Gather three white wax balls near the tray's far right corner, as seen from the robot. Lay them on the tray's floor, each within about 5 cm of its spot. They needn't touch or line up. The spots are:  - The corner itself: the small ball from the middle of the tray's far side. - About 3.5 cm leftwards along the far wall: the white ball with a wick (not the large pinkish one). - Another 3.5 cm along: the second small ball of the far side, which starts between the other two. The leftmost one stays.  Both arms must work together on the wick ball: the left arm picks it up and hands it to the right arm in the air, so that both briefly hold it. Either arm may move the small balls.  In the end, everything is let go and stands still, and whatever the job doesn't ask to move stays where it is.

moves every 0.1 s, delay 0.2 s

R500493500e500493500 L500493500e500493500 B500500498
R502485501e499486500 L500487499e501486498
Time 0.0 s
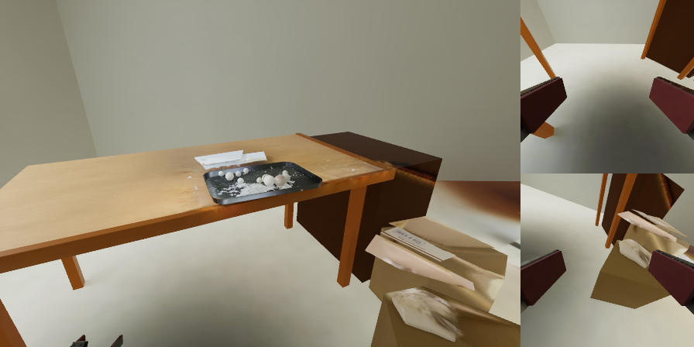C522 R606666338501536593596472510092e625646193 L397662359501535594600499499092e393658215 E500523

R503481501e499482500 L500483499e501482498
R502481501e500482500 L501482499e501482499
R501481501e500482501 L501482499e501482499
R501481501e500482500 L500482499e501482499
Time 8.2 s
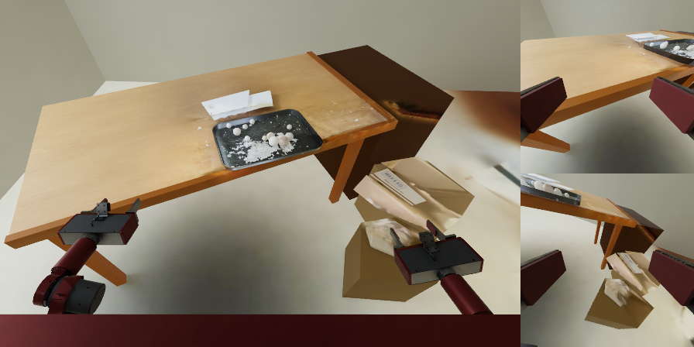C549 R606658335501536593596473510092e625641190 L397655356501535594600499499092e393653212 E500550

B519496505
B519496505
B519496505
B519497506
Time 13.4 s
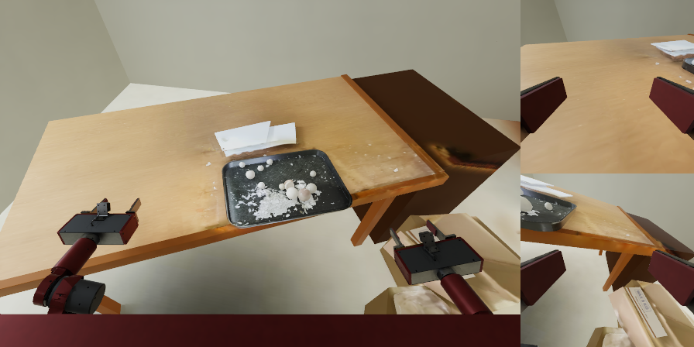C549 R606658335501536593596473510092e625641190 L397655356501535594600499499092e393653212 E500550

B519498505
B519498505
B519498505
B519498505
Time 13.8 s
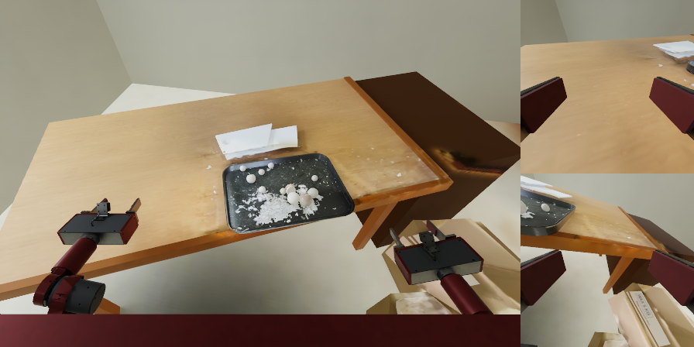C549 R606658335501536593596473510092e625641190 L397655356501535594600499499092e393653212 E500550

B519498505
B519498505
B519498506
B519498506
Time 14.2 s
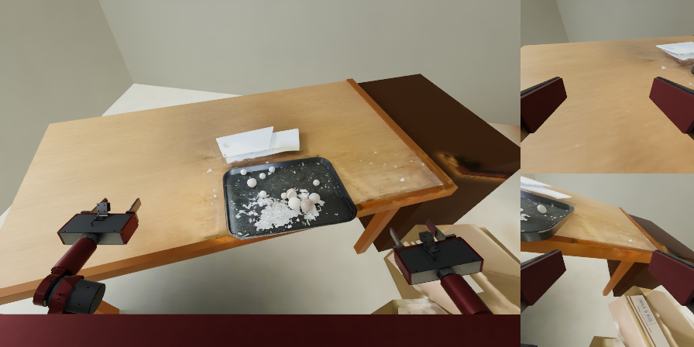C549 R606658335501536593596473510092e625641190 L397655356501535594600499499092e393653212 E500550

B519498505
B519498505
B519499505
B519499505
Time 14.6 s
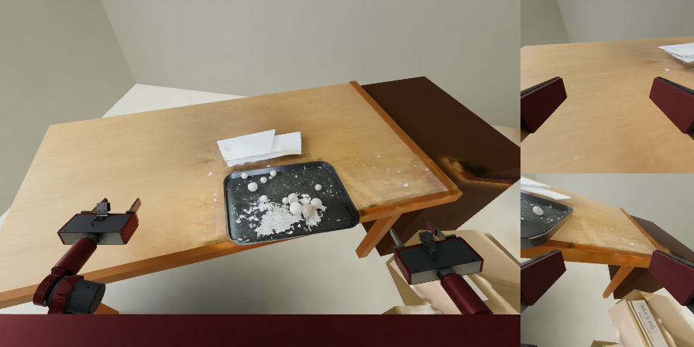C549 R606658335501536593596473510092e625641190 L397655356501535594600499499092e393653212 E500550

B519499505
B519498505
B519498505
B519498505
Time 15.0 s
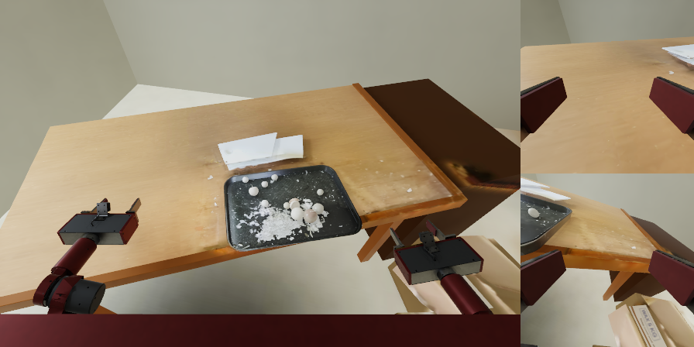C549 R606658335501536593596473510092e625641190 L397655356501535594600499499092e393653212 E500550

B520498505
B520498505
B520498505
B519498505
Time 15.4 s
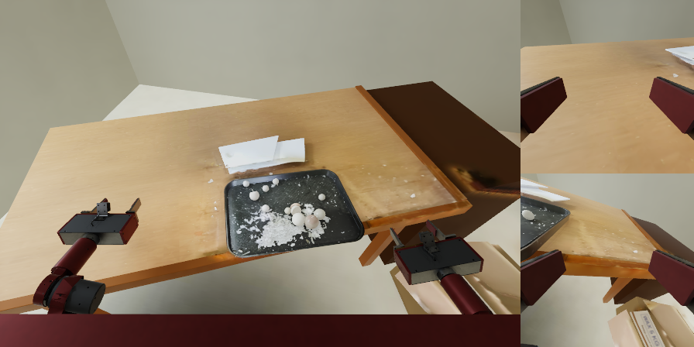C549 R606658335501536593596473510092e625641190 L397655356501535594600499499092e393653212 E500550

B519499505
B519499506
B519499506
B519498505
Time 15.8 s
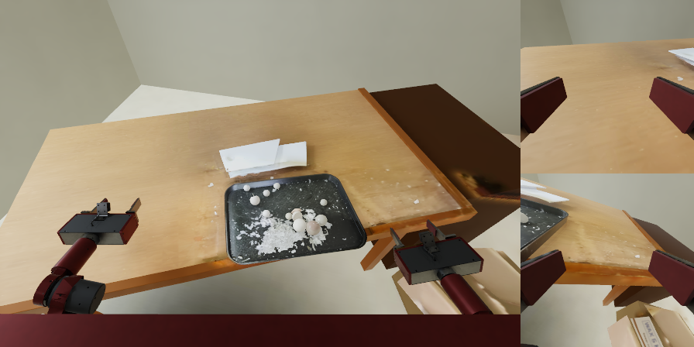C549 R606658335501536593596473510092e625641190 L397655356501535594600499499092e393653212 E500550

B519498505
B519498505
B519498505
B519498505
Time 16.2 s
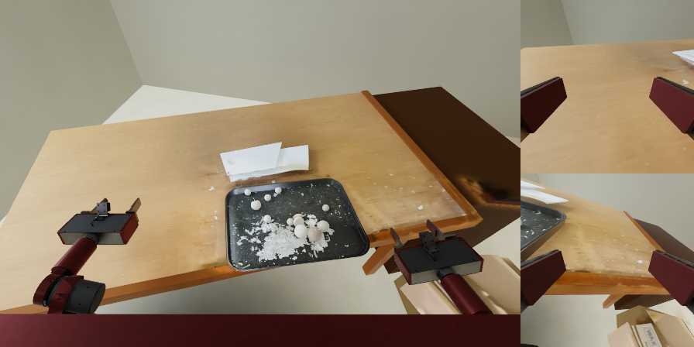C549 R606658335501536593596473510092e625641190 L397655356501535594600499499092e393653212 E500550

B519498505
B520498505
B520498505
B515499504
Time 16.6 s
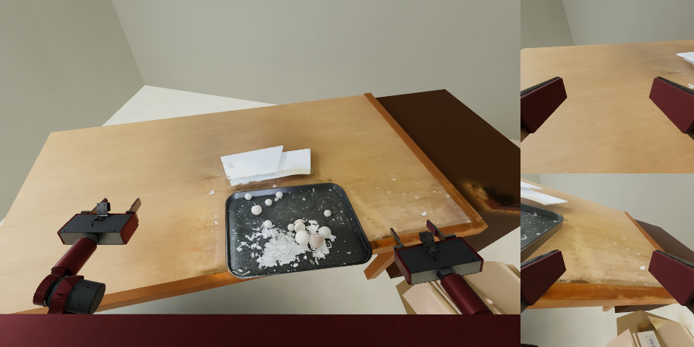C549 R606658335501536593596473510092e625641190 L397655356501535594600499499092e393653212 E500550

B510500503
hold
hold
hold
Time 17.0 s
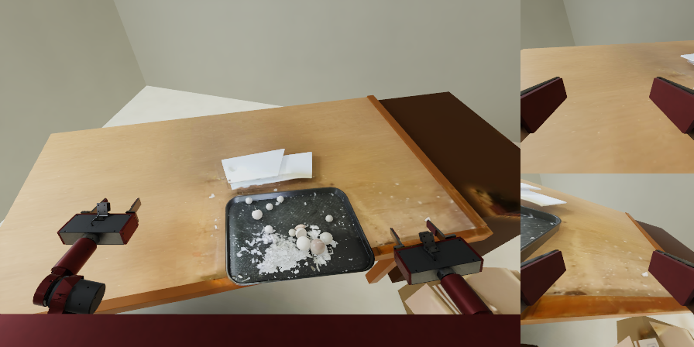C549 R606658335501536593596473510092e625641190 L397655356501535594600499499092e393653212 E500550

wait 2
R493500503497500500495 L506499499498501500495
R485499506495501501495 L513499498496502501495
R470497512490502502490 L526499496492504502490
R457498515484502502490 L536498496489506502490
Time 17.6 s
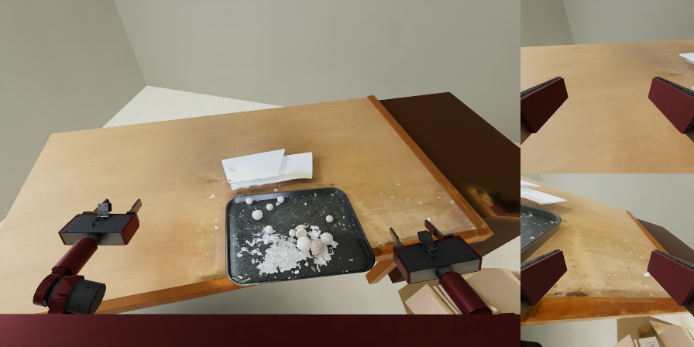C549 R604658337501539592596473510088e619644196 L399655355502538592600499498088e394653215 E500550

R445495520480502503490 L541496495485508503490
R438494523477503504490 L543496495483509504490
R435493525477504504490 L543495495482509504490
R434493524477503504490 L543495495482509504490
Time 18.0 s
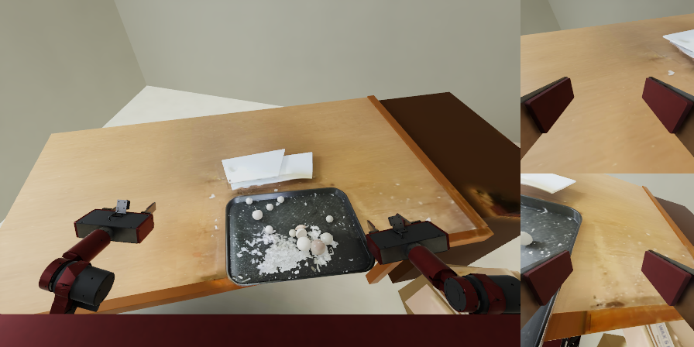C549 R583659344503565576597479513073e595652222 L415655353509558581599503487073e397655229 E500550

R434493524477503503490 L544494496482510504490
R434493524476503503490 L544494496482510504490
R435493523476503503490 L543493496482510504490
R435492522477502503490 L543494496482510504490
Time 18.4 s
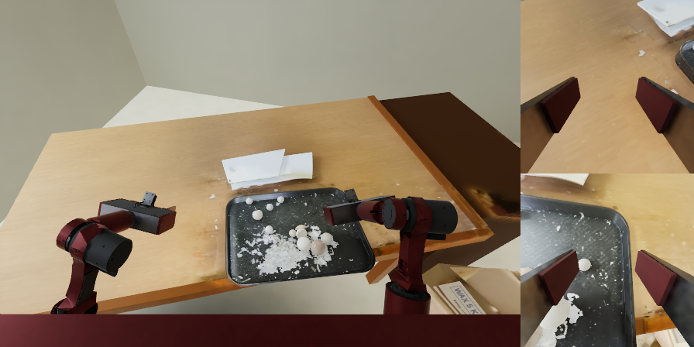C549 R556658353503588548598489514058e565644259 L433654350514579560596504472058e408654254 E500550

R435495523479502503490 L543494495482510504490
R436498523480502503490 L543494495482509503491
R446507520486501502490 L542494495484508503495
R457515517491501501490 L541494495487507503500
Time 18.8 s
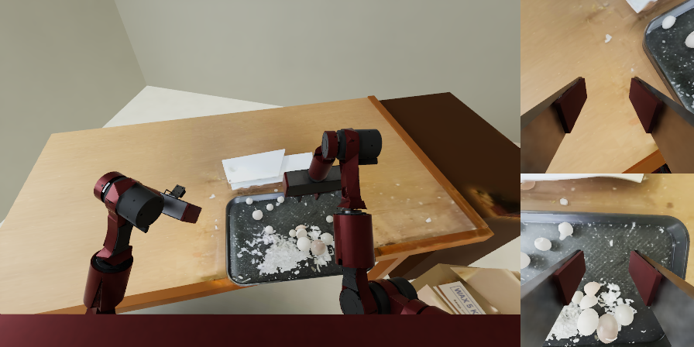C549 R530658363500599516599498511044e550626283 L451653347516593534591500458044e422646275 E500550

R478519509495500501494 L530496497491505502500
R494516504 L520496498495503501500
R500510501 L509498499
R500503500 L503499499
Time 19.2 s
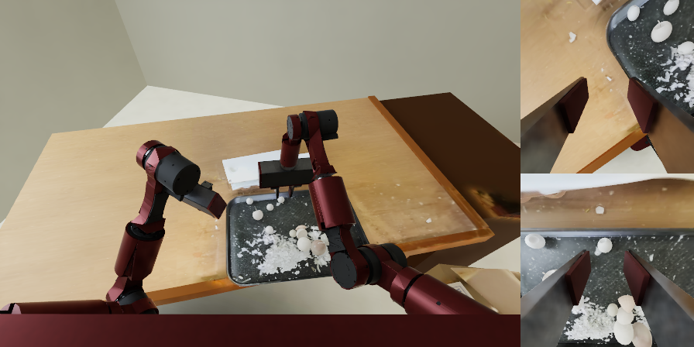C549 R519665368499600509599500511035e546616292 L464651345514597519587497451043e433639283 E500550

hold
hold
R499506502
R497512505
R498515504
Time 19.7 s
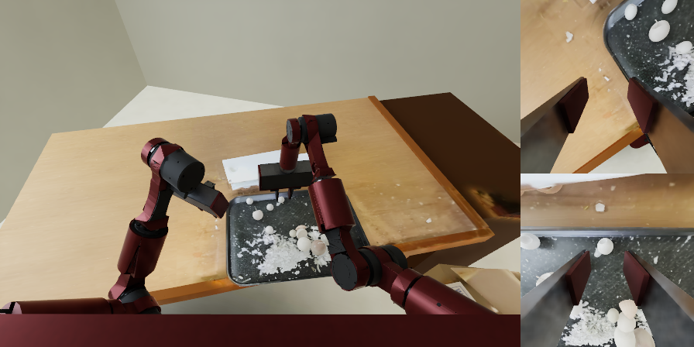C549 R518666368499600509599500511035e546617292 L465651345514597519587497451043e434638284 E500550

R499516503
R500513502
R500510501
R499507501
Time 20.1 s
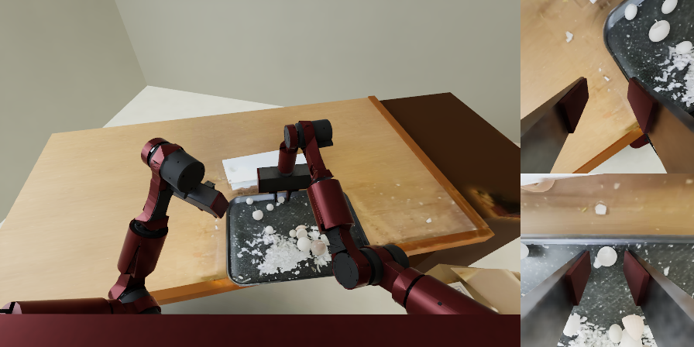C549 R518673370499600509599500511035e547617292 L465651345514597519587497451043e434638284 E500550

R500505500
R500502500
hold
hold
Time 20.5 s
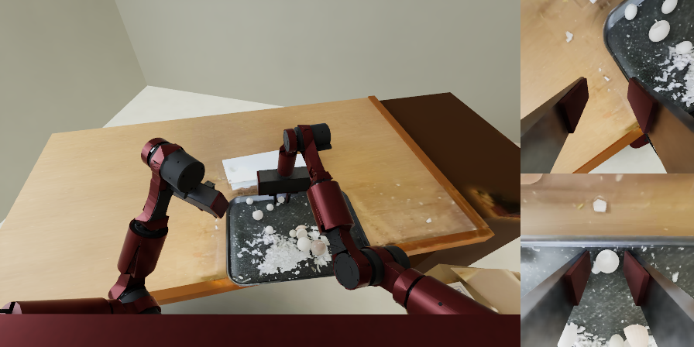C549 R518675370499600508599500511035e547617292 L465651345514597519587497451043e434638284 E500550

hold
R500500500500500500495
R500499500500500500495
R500499500500500500490
R500500500500500500490
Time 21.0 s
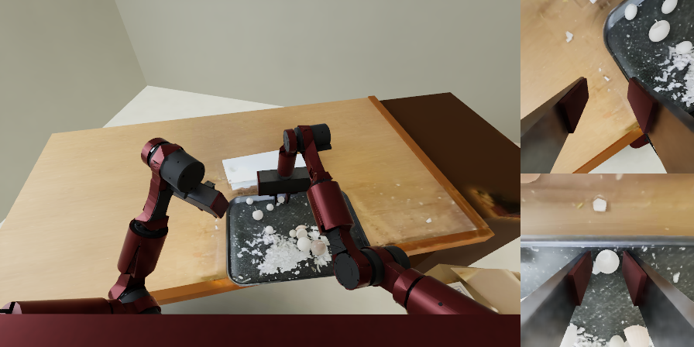C549 R518675370499600508599500511031e548617292 L465651345514597519587497451043e434638284 E500550

R500494499500500500490 L506500501
R500488499500500500490 L512501502
R503477499500503500490 L521501503
R507469499500505500495 L528502504
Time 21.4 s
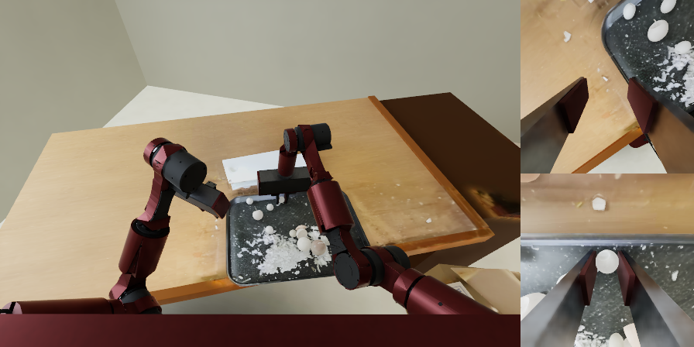C549 R518673369499600508599500511021e547617292 L467652345514597518587497451043e436637283 E500550

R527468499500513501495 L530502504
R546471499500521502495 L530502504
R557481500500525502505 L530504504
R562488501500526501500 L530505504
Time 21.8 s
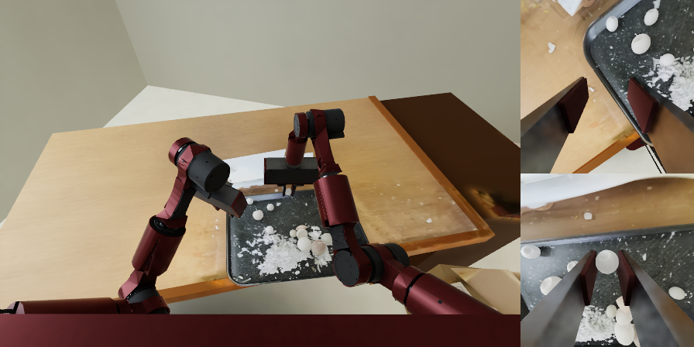C549 R528660369499600508600502492021e549617293 L479653347514597518587496451043e441635283 E500550

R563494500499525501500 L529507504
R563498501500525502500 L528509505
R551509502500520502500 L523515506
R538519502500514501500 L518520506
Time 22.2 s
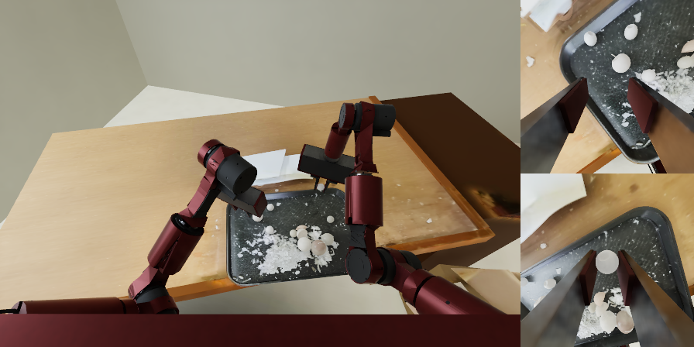C549 R554657369500600509589504455021e557622294 L491657349514597518587496451043e446633283 E500550

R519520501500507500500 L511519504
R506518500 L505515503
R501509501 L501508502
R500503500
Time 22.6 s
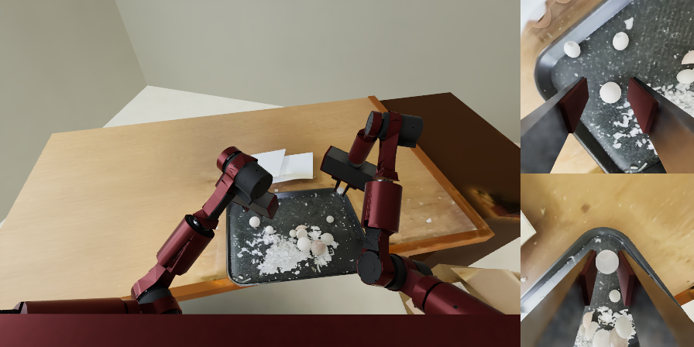C549 R565664370500600509583505444021e562625294 L497663351515597519587496450043e447632283 E500550

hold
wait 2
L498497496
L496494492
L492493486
